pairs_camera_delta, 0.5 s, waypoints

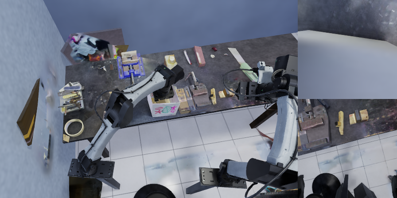R 403 -22 730, 1 4 100, 100 7 -1, 98. L 66 -6 988, -4 37 93, 97 -21 13, 50. Camera 927, 0 -51 -86

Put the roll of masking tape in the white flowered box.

R: position x=+0 y=+0 z=+0 grip=+1 | L: position x=-2 y=-41 z=-76 rotation rx=+0.6 ry=+11.3 rz=+1.9 grip=-1
